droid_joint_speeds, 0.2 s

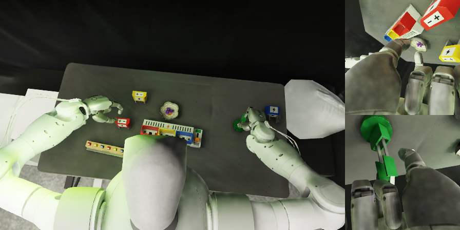R joints 90 -82 -25 108 -79 -10 -32, 428 -388 99, 21 12 -97, -76 64 -8, 50, tips -55 -60 201, -53 -120 201, -29 -73 101, -9 -77 96, 10 -85 87. L joints 109 -70 -38 100 -79 5 18, 413 198 162, -16 -47 -86, 95 -30 -1, 21, tips -43 81 194, -44 111 194, -23 80 98, -2 81 92, 15 86 84. Camera 33 -36 1199, 35 -1 -94, 1 -100 1

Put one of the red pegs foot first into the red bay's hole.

[0.29, -0.32, 0.23, 0.32, 0.05, 0.50, -0.11, 0.45, 0.000, 0.000, 0.000, 0.000, 0.000, 0.000, 0.000, 0.000, 0.000, 0.000, 0.000, 0.000, 0.000, 0.000, 0.000, 0.04, -0.72, -0.24, 0.71, -0.60, -0.05, -0.46, 0.76, 0.000, 0.000, 0.000, 0.000, 0.000, 0.000, 0.000, 0.000, 0.000, 0.000, 0.000, 0.000, 0.000, 0.000, 0.000]
